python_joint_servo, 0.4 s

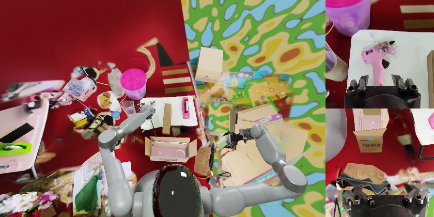R joints 43 9 -100 78 32 11 -65, 384 -451 310, 4 47 -88, 99 -10 -1, 95. L joints -14 -65 67 -62 -127 28 -46, 695 133 263, 44 1 -90, 5 -100 1, 55. Camera 43 35 1579, 46 -1 -89, -3 -100 0
right.servo_j([0.750, 0.151, -1.741, 1.369, 0.556, 0.200, -1.134])
right.gripper.move(0.095)
left.servo_j([-0.250, -1.133, 1.169, -1.084, -2.218, 0.497, -0.810])
left.gripper.move(0.055)

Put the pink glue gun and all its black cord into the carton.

right.gripper.move(0.097)
left.servo_j([-0.216, -1.188, 1.189, -0.962, -2.178, 0.502, -0.732])
left.gripper.move(0.056)
